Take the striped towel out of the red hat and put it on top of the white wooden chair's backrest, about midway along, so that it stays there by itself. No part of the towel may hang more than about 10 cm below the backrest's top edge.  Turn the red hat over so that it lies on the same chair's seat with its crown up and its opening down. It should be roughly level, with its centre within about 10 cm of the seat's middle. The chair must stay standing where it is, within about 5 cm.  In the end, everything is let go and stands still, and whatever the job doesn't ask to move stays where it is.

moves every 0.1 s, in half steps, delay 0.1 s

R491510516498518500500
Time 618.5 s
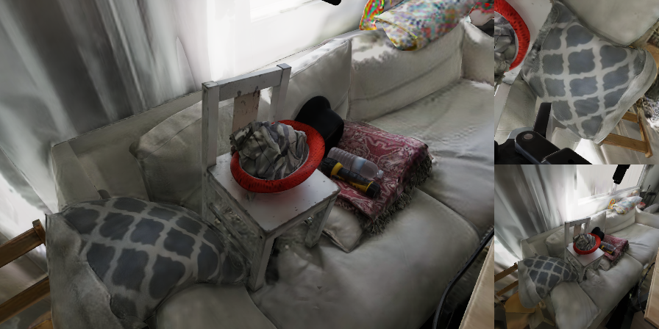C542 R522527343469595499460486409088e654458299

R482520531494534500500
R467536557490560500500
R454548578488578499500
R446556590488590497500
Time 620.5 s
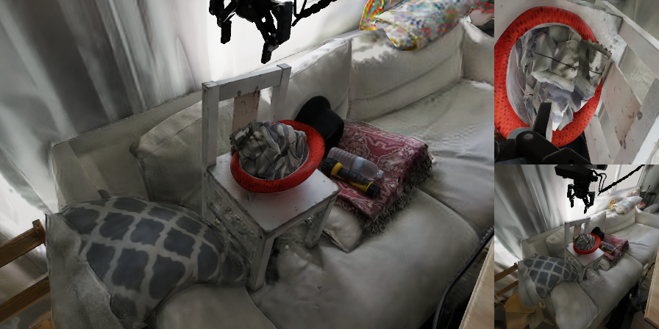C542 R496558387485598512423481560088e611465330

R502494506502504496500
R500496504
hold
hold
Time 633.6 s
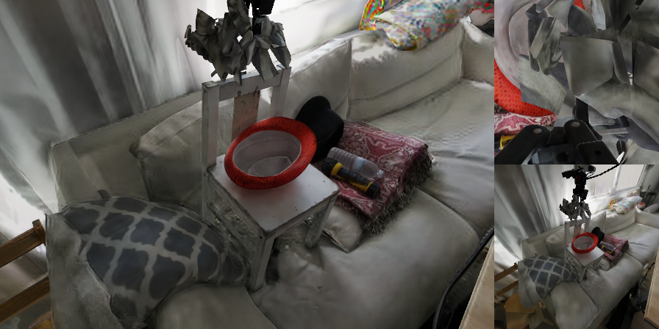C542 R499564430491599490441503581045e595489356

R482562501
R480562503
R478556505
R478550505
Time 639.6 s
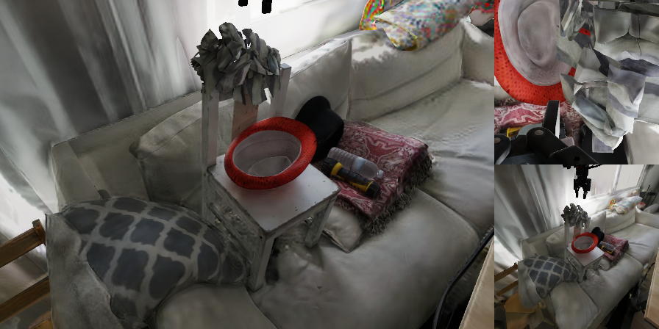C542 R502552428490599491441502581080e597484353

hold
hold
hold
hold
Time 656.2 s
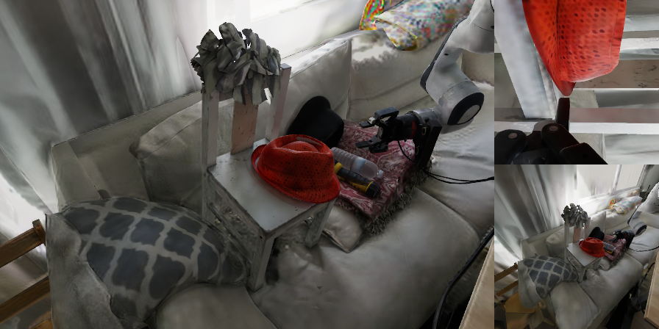C542 R572637427403499477499400506066e627533390

R493492478498500494500
R497496482
R499496488
R498492494
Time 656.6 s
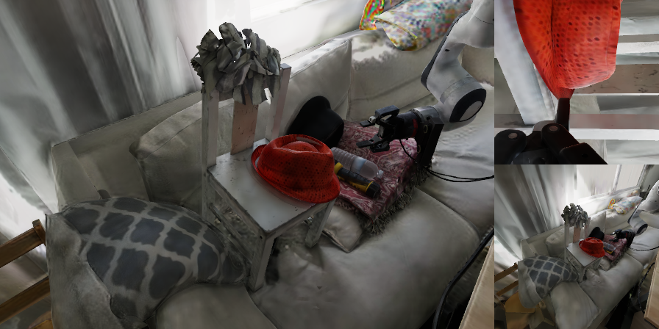C542 R571637424403500476498400508066e626530390

R498490500
R498492504
R498496504
R498500504
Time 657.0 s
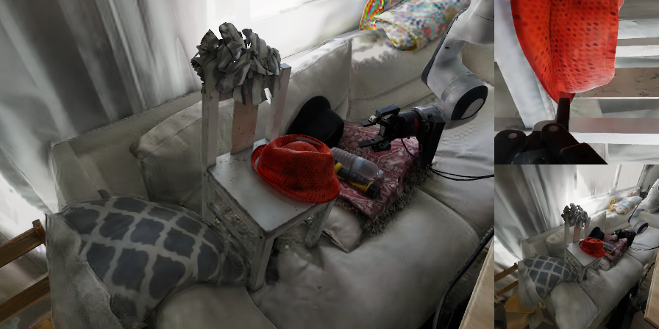C542 R571636423403502475496400508066e625528389

R498504504
R500504504
R500504502
R500504502
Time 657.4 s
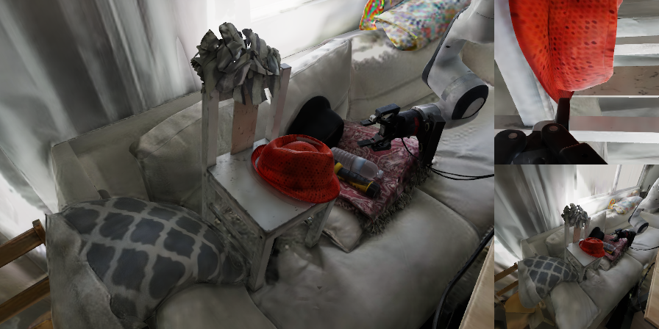C542 R571635424403502477496400507066e625527389

R500504502
R500504502
R500504500
R500504500
R500504500
R500504500
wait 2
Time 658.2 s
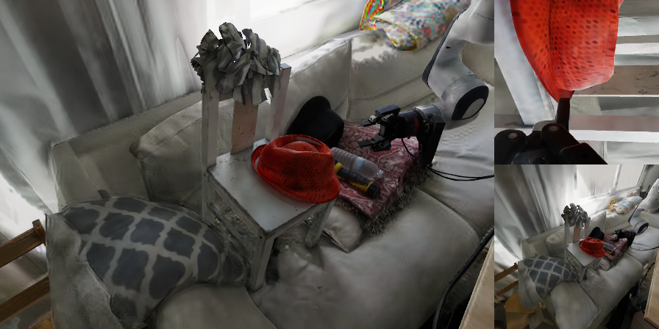C542 R571636423403502477496400507066e625528389

hold
hold
hold
hold
hold
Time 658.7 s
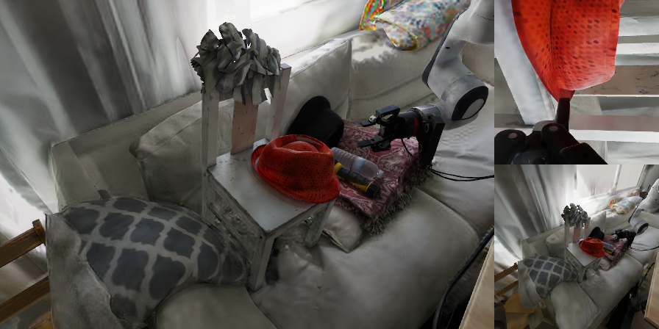C542 R571636424403502477496400507066e625528389

hold
hold
hold
hold
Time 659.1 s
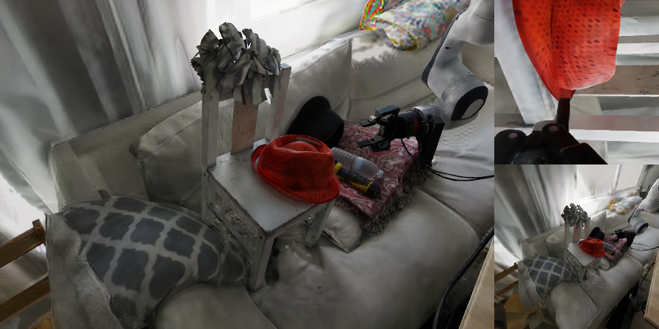C542 R571636424403502477496400507066e625528389

done
